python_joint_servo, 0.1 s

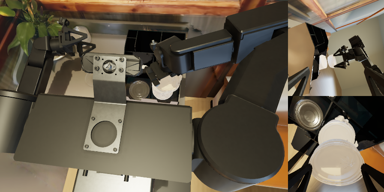R joints -80 27 102 -133 -92 -73 70, 392 -90 163, -1 -1 -100, 56 -83 0, 87. L joints 7 -37 -2 99 122 -5 -71, 492 214 227, 22 -98 1, -32 -6 95, 100. Torso joints 47. Base. Camera 56 -84 773, 39 11 -92, 12 -99 -7
right.servo_j([-1.396, 0.470, 1.786, -2.324, -1.601, -1.274, 1.225])
right.gripper.move(0.087)
left.servo_j([0.129, -0.643, -0.031, 1.723, 2.132, -0.082, -1.239])
left.gripper.move(0.100)
torso.move(0.047)
base.move(0.000, 0.000, 0.000)

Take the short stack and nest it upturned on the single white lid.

right.servo_j([-1.396, 0.467, 1.786, -2.297, -1.599, -1.255, 1.224])
right.gripper.move(0.084)
